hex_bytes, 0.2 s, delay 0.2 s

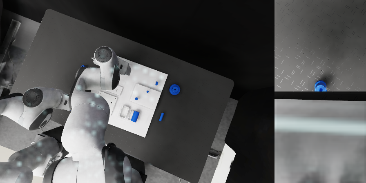R -134 889 172, 0 100 0, 94 0 -33, 23. L -378 846 0, 0 100 -1, 94 0 -35, 35. Camera 910, 0 100 5, 100 0 0

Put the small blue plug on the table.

7C184A6E27F68037FBFFF8068068078008008008FD
